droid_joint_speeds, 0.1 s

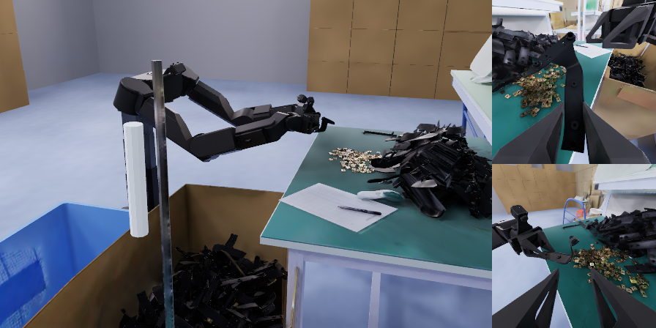R joints -64 4 18 -46 -39 47 40, 676 9 147, 47 85 -24, 87 -49 0, 49. L joints 57 -15 -5 45 37 -65 -43, 656 147 85, 50 -82 -29, -86 -51 -2, 30. Camera 1036 -1728 622, -32 88 -34, 94 34 0

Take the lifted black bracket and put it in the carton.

[-0.01, -0.02, 0.01, 0.03, 0.01, -0.01, -0.01, 0.50, 0.00, 0.01, 0.01, 0.00, 0.11, 0.01, -0.11, 1.00]
